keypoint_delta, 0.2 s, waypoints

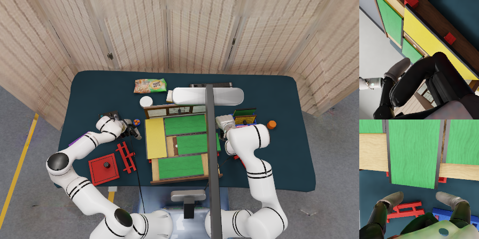R 217 1112 411, -1 97 -24, -14 24 96, 53, tips 13 89 130, 5 135 152, -8 77 94, -25 82 77, -43 75 77. L -188 1093 383, 83 53 -17, -28 67 69, 29, tips 19 94 119, 44 119 142, 34 76 79, 51 74 70, 61 80 51. Camera 1238, 1 92 40, 100 -1 0

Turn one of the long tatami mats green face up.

R532491480484500495489500511t500501499i500500500l500500500 L490529480521470519520467537m500500500
